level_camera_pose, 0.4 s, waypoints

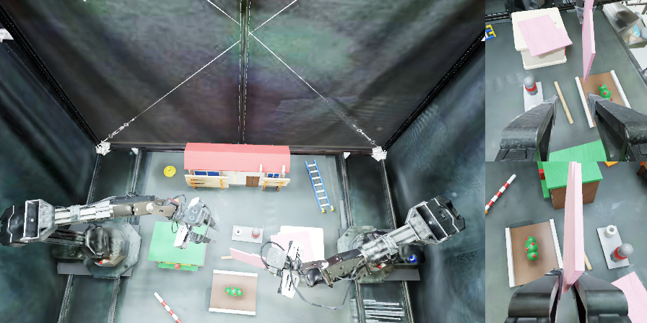R 101 1019 135, -60 78 18, 30 1 96, 3. L -68 979 222, 79 55 -28, -29 -7 -96, 30. Camera 1238, 2 90 43, 100 -2 0
R525755284440578518530501596003 L483745306579555472471493404030

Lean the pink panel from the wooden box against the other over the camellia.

R539734268439577517529502596000 L497754303591541497480537409032
